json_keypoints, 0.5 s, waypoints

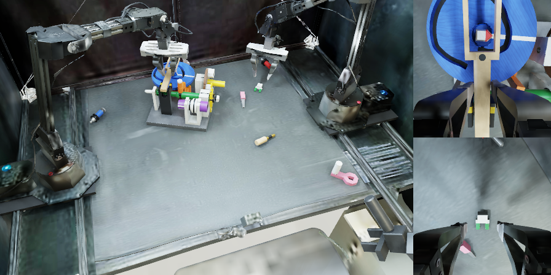R 240 -276 47, -19 16 -97, -63 -77 -1, 42. L 230 84 146, 10 -7 -99, -42 -91 2, 20. Camera -712 228 864, 64 -19 -74, -29 -96 0
{"right": {"points": [262.6, -295.7, 163.1, 259.6, -252.4, 47.0, 220.4, -300.5, 46.7]}, "left": {"points": [217.7, 92.9, 265.1, 221.3, 66.4, 146.4, 237.9, 102.3, 145.5]}}

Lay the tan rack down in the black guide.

{"right": {"points": [262.7, -295.7, 163.3, 259.8, -252.3, 47.2, 220.5, -300.4, 46.8]}, "left": {"points": [217.9, 92.5, 261.2, 225.3, 75.1, 142.3, 233.8, 93.7, 141.8]}}
